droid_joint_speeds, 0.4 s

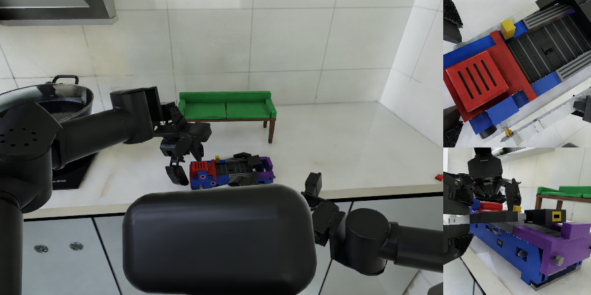R joints -63 -70 86 -131 -150 -18 1, 498 -61 49, 70 69 -17, -2 -22 -98, 12. L joints -106 21 -110 -63 31 5 -66, 609 49 15, 10 -33 -94, -86 45 -25, 79. Camera -67 20 562, 83 -7 -55, -8 -100 0

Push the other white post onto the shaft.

[-0.01, 0.03, -0.01, 0.04, -0.01, 0.02, -0.01, 1.00, 0.00, 0.00, 0.00, 0.00, 0.00, 0.00, 0.00, 0.03]
